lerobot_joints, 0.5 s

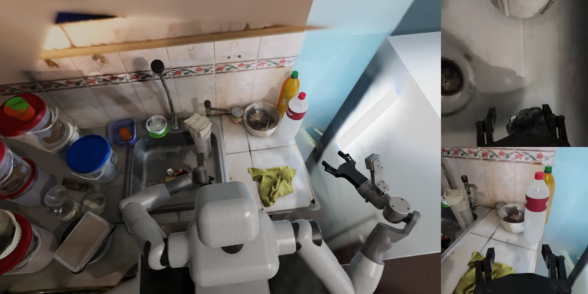R joints -48 30 89 -124 51 44 67, 262 -423 477, 89 40 -24, 41 -91 1, 72. L joints -51 32 84 -93 -123 19 68, 410 94 24, 29 -1 -96, 2 -100 1, 72. Camera -101 22 1325, 48 -3 -88, -11 -99 -2
{"right_j1.pos": -47.8, "right_j2.pos": 30.5, "right_j3.pos": 89.5, "right_j4.pos": -123.8, "right_j5.pos": 51.1, "right_j6.pos": 44.0, "right_j7.pos": 67.4, "right_grip.pos": 100, "left_j1.pos": -51.3, "left_j2.pos": 31.8, "left_j3.pos": 83.9, "left_j4.pos": -93.4, "left_j5.pos": -122.9, "left_j6.pos": 19.5, "left_j7.pos": 68.4, "left_grip.pos": 100}

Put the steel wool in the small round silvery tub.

{"right_j1.pos": -47.8, "right_j2.pos": 30.5, "right_j3.pos": 89.5, "right_j4.pos": -123.8, "right_j5.pos": 51.1, "right_j6.pos": 44.0, "right_j7.pos": 67.4, "right_grip.pos": 100, "left_j1.pos": -52.9, "left_j2.pos": 31.6, "left_j3.pos": 87.2, "left_j4.pos": -94.7, "left_j5.pos": -122.8, "left_j6.pos": 16.6, "left_j7.pos": 68.4, "left_grip.pos": 100}
